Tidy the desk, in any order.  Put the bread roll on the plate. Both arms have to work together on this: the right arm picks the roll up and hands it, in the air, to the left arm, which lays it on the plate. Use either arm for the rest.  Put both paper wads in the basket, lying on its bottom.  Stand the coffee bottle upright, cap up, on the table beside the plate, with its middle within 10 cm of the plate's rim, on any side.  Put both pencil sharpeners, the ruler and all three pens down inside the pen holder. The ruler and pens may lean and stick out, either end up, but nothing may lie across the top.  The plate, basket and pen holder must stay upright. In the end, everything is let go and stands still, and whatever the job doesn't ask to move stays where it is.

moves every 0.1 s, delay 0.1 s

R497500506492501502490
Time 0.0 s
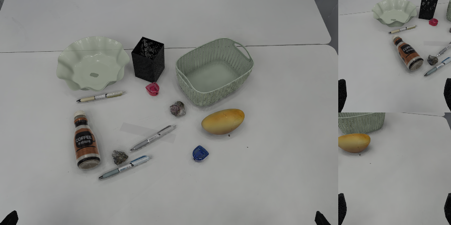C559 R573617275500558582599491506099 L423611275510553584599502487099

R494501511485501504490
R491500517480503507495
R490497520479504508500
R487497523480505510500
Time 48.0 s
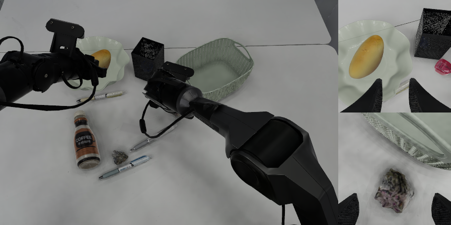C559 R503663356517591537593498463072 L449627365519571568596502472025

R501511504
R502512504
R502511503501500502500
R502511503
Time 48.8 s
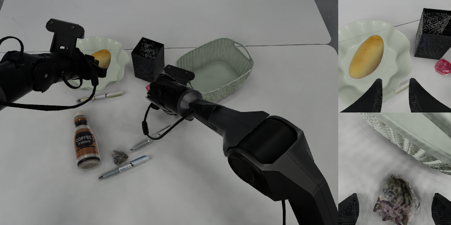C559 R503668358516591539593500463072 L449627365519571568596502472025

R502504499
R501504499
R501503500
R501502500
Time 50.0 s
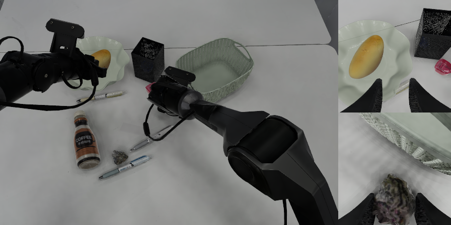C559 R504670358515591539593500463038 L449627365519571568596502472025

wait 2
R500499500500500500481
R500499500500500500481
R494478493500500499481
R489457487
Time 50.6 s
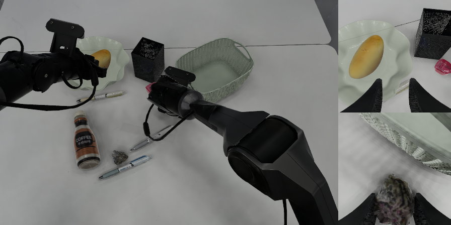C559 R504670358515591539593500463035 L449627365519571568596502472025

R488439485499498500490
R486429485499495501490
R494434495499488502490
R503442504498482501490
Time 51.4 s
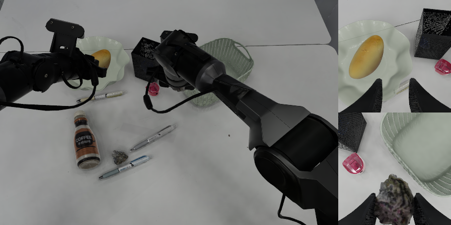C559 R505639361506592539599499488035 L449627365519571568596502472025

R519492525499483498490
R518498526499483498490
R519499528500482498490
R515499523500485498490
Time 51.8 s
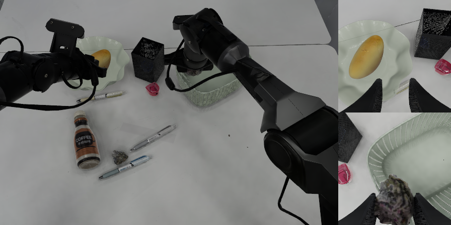C559 R513637370500592539600496508034 L449627365519571568596502472025

R517500525501483498490
R519501528502481498490
R512501521501484498490
R513507521501484498490
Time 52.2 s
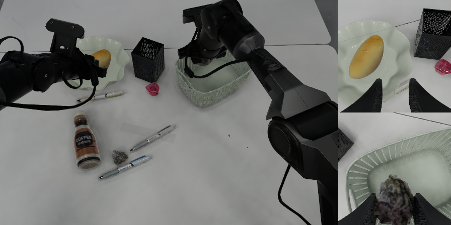C559 R520638379496592539596494526034 L449627365519571568596502472025

R513512522501482497490
R511523520500480497490
R510532517500482497490
R504524510500489499490
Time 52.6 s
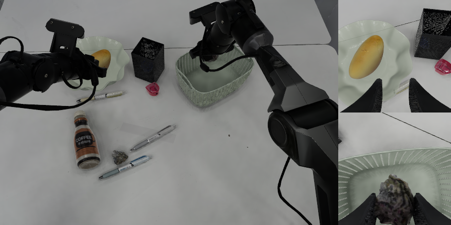C559 R526644386492592538590490543034 L449627365519571568596502472025

R498524507501494501490
R495528504501497501490
R495532503
R495532502
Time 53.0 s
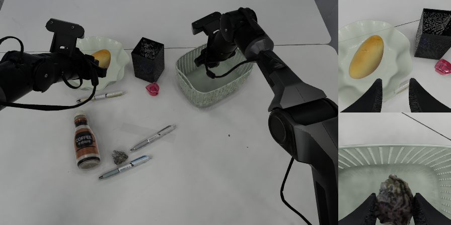C559 R528653388491593537586489549034 L449627365519571568596502472025

R495527502
R495516502
R495512502
R495511501
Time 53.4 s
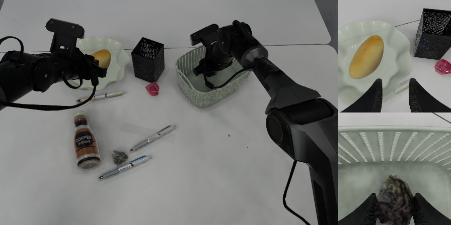C559 R528661388490593536586489549034 L449627365519571568596502472025

R495512501
R496512501
R496511501
R496510501
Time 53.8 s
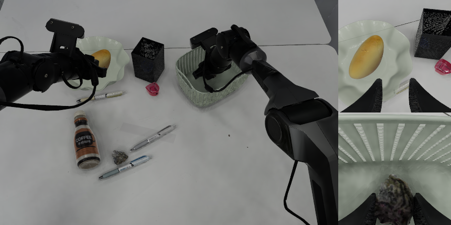C559 R528665388490592537586489550034 L449627365519571568596502472025

R495510501501499502490
R495509500
R496506500
R496503500
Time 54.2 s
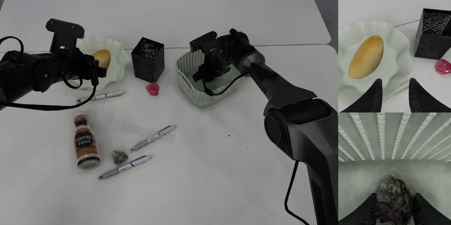C559 R528667388490592537586489550034 L449627365519571568596502472025

R495501501
R495500501
R495500501
R495500501
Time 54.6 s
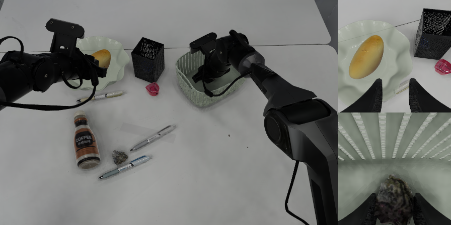C559 R528668388490592537586489550034 L449627365519571568596502472025

R496499501
R497499501
R498498501
R499499501
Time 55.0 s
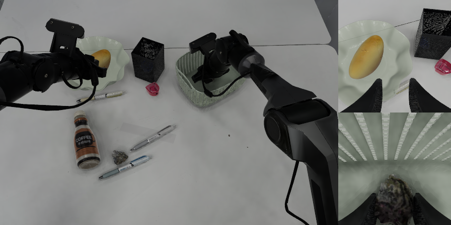C559 R527668388489592537586490550034 L449627365519571568596502472025

hold
R500499501501500500516
R500499500501500500516
R500499500500500500511
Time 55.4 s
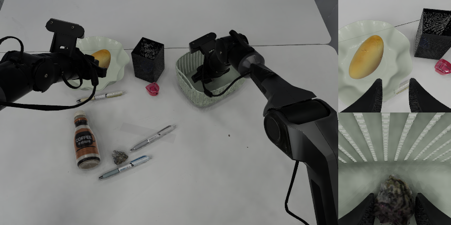C559 R527668388489592538586490550043 L449627365519571568596502472025

hold
hold
hold
hold
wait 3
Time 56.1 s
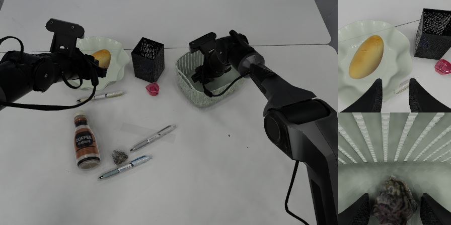C559 R527668388489592538586490550049 L449627365519571568596502472025

hold
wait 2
R500487500500500500510
R500474500500500500510
R500462500
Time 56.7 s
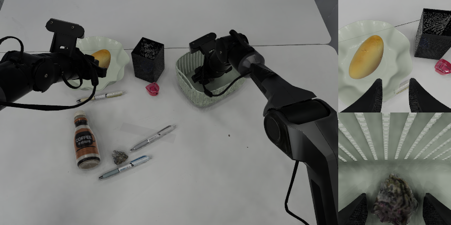C559 R527668388489593536586491550056 L449627365519571568596502472025

R500455501
R499455500
R499457499
R488454494504500502500
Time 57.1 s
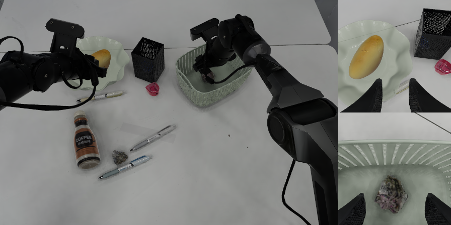C559 R527655388489592537586490550058 L449627365519571568596502472025

R477450489508499505500
R465461485510498506500
R458476484510498507500
R456488484509498508500
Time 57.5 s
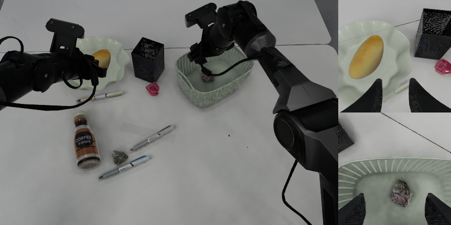C559 R520640385485589543585490551058 L449627365519571568596502472025

R468494488506499506500
R469496489506498506500
R466496488507498507500
R461497486508497508500
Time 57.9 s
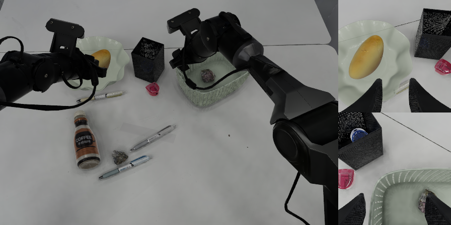C559 R508639379478585548584492553058 L449627365519571568596502472025

R467497489507498506500
R470507490506498506500
R473517491505499507500
R473523491505500507500
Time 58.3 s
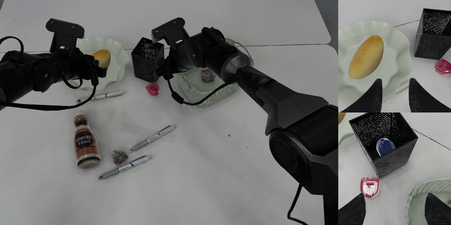C559 R497641375471581552583494555058 L449627365519571568596502472025

R479518494504500506500
R484519496503500505500
R490523498501501503500
R492525498500501503500
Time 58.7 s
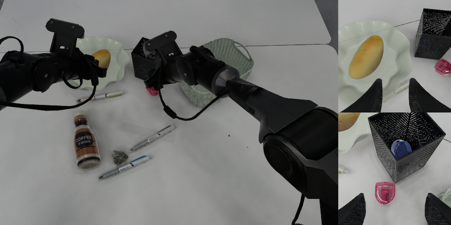C559 R491646372466577555583497555058 L449627365519571568596502472025

R493523498
R494519498
R494516499501501502500
R495514499
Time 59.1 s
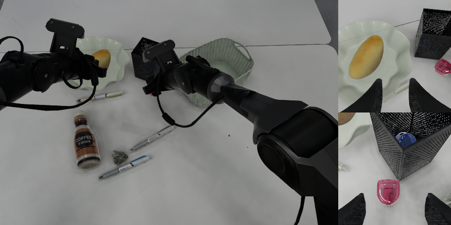C559 R490652372466576555584499554058 L449627365519571568596502472025

R495514499
R496514498500500501500
R496514498
R496511498
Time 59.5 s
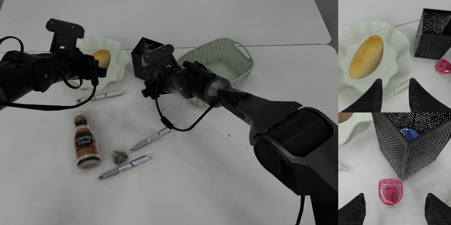C559 R489655372465576555584500554058 L449627365519571568596502472025

R497509499
R497507499
R498505499
R498505499
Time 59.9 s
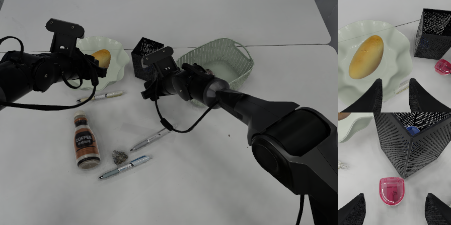C559 R489657371465576555584500554058 L449627365519571568596502472025

R498505499
R499505499
R499505499
R500505499
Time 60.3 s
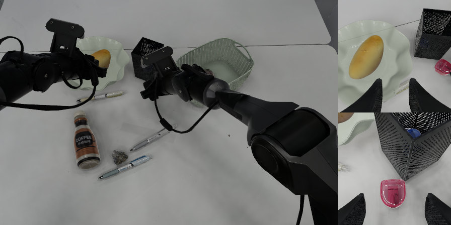C559 R488657372464575556584500554058 L449627365519571568596502472025

R501505498
R501504498
R501504498
R501504498
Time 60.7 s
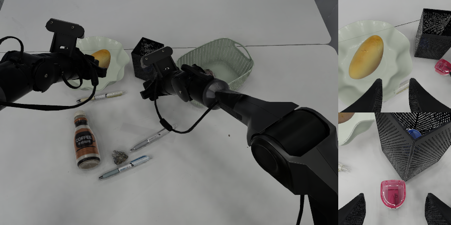C559 R488657372464575556584500554058 L449627365519571568596502472025

R501504499
R501503499
R501503499
R501503499
R501503499
R501503499
R501503499
R501502499
R501502499
R500502499
R500502499
R501502499
hold
R495501485496502499500
R490500471493503498500
R488500463491504498500
R487496459491505497500
R486490461494505497500
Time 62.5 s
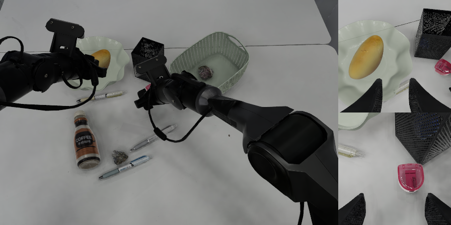C559 R485660362468580550586502551058 L449627365519571568596502472025

R485484466497505498500
R482475470501504498500
R480470471503504499500
R481470472504504499500
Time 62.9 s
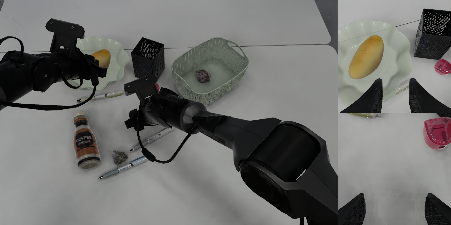C559 R481663348478587544589500545058 L449627365519571568596502472025

R480473471505504499500
R480475470506504498500
R481476471507504499500
R480476470508503499500
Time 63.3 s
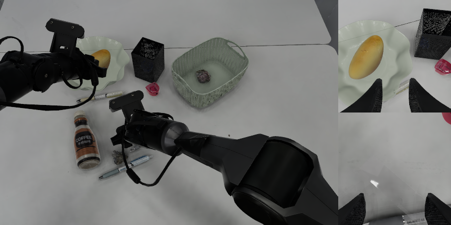C559 R476662335487588545592493540058 L449627365519571568596502472025

R480476471509503500500
R480477473510503500500
R485477483508502502500
R487479487508501502500
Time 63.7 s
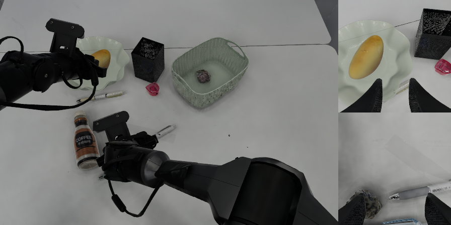C559 R471661323493586551593487535058 L449627365519571568596502472025

R488481489508501503500
R488481490508501503500
R488483491507500503500
R489483493506499502500
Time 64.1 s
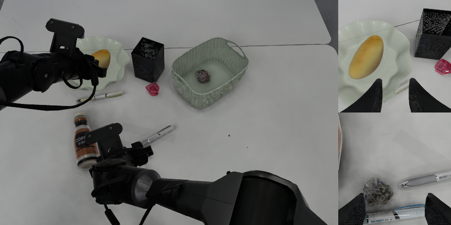C559 R469660318495582556594484532058 L449627365519571568596502472025

R490485496505499502500
R491485496505499502500
R490484497505499503500
R490484497505499503500
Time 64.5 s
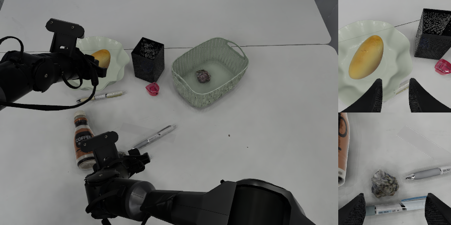C559 R468660315496581559594482530058 L449627365519571568596502472025

R490484498504499503500
R492484500503499503500
R492484502503498503500
R492483504503498503500
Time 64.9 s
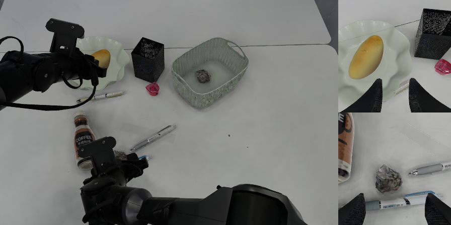C559 R468660313497580560594481529058 L449627365519571568596502472025

R492483504503498503500
R492483504503498503500
R492483504503498503500
R493485504502498503500
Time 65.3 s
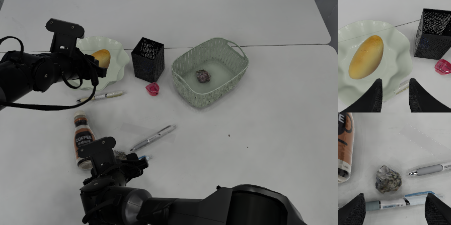C559 R467660313497579561594481530058 L449627365519571568596502472025

R494486503502499503500
R495489502
R497493501
R499497500
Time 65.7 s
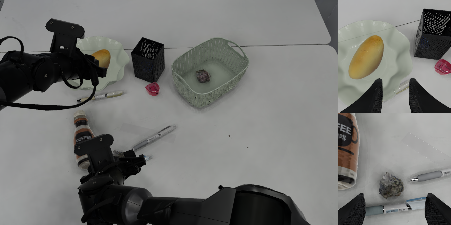C559 R466657314494578562594483530058 L449627365519571568596502472025

hold
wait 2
R499510504
R498517507
R497522509
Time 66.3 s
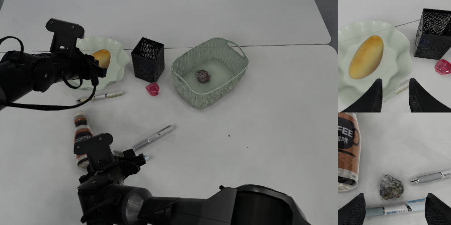C559 R466657314494578563594483530058 L449627365519571568596502472025

R497520506
R498519506
R498517506
R498517507
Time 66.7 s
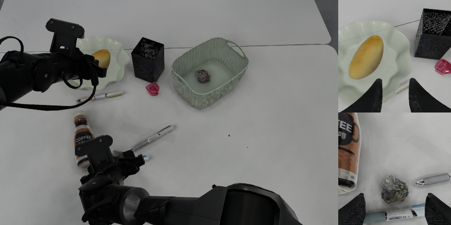C559 R465661316494577563593482531058 L449627365519571568596502472025

R498516507
R499515506
R499515506
R499515505499500500500
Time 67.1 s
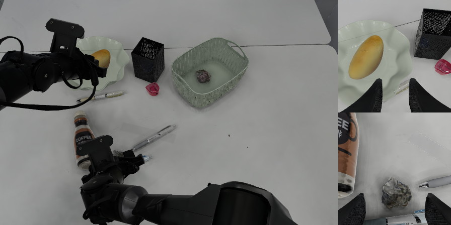C559 R464664317494577563594482531058 L449627365519571568596502472025

R499514505
R500511503
R500509503
R500507502
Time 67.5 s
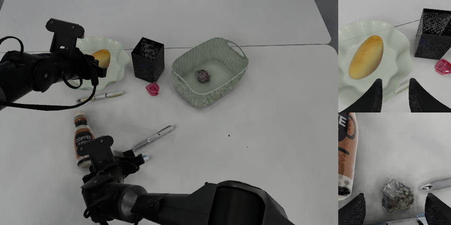C559 R464666318494577563593482531058 L449627365519571568596502472025

R500507502
R500507502
R501508502
R501506501
R500504501
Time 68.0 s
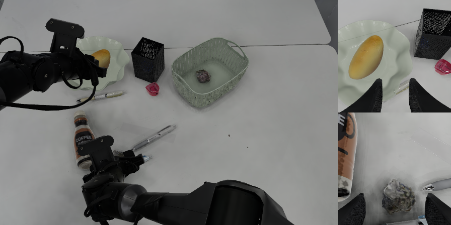C559 R464667318494578563593482531058 L449627365519571568596502472025

hold
hold
hold
hold
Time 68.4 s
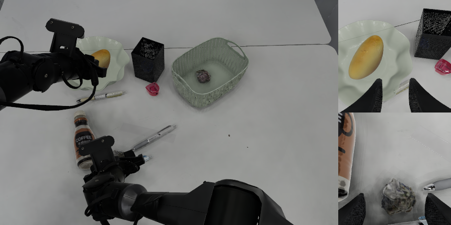C559 R464668319494578562593482531058 L449627365519571568596502472025

R500499500500500500460
R500500500500500500460
R500500500500500500473
R500500500500500500492
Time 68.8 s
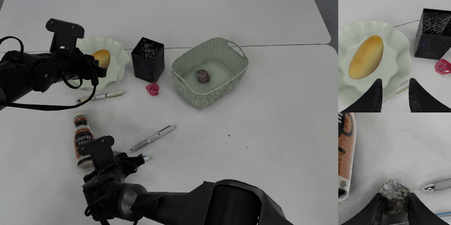C559 R464668319494578562593483531024 L449627365519571568596502472025

R500499500500500500492
R500500500500500500492
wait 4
R502488497
R504477495
R517467507498505500490
R530463520495509500490
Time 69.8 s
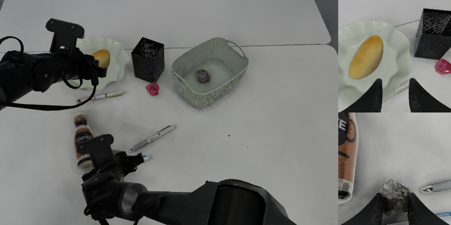C559 R464664319493578562594484531024 L449627365519571568596502472025

R537471529494511500490
R538478531494511500490
R534482529495510500490
R524487518496507500490
